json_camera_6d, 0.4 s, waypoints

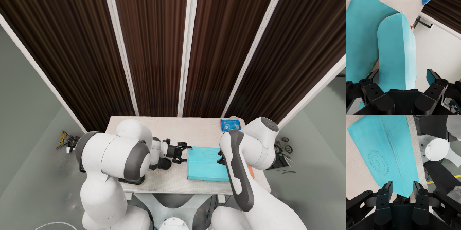R 243 217 781, -28 57 77, -30 71 -63, 39. L 106 252 966, 96 21 20, 27 -92 -30, 85. Camera 1060, 3 -65 -76
{"right": {"position": [0.243, 0.217, 0.781], "rotation": [0.910, 0.413, 0.028, -0.304, 0.712, -0.633], "gripper": 0.039}, "left": {"position": [0.106, 0.252, 0.966], "rotation": [-0.122, -0.338, 0.933, 0.266, -0.917, -0.297], "gripper": 0.085}}

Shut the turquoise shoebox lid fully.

{"right": {"position": [0.243, 0.217, 0.781], "rotation": [0.910, 0.414, 0.028, -0.304, 0.712, -0.632], "gripper": 0.039}, "left": {"position": [0.108, 0.282, 0.980], "rotation": [-0.052, -0.598, 0.800, 0.338, -0.764, -0.550], "gripper": 0.085}}
